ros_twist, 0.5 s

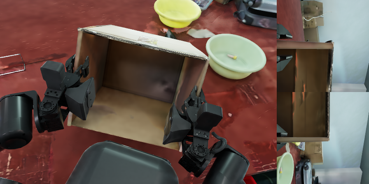R 486 -119 394, 99 8 7, 9 -99 -7, 5. L 467 258 415, 99 9 5, 9 -100 -1, 30. Camera -14 -24 910, 64 11 -76, 27 -96 9

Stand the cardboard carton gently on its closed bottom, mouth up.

right_twist: {linear: {x: 0.000, y: -0.001, z: 0.000}, angular: {x: 0.00, y: 0.00, z: 0.00}}
right_gripper: {position: 0.000}
left_twist: {linear: {x: -0.008, y: 0.000, z: -0.006}, angular: {x: 0.00, y: -0.03, z: 0.00}}
left_gripper: {position: 0.031}
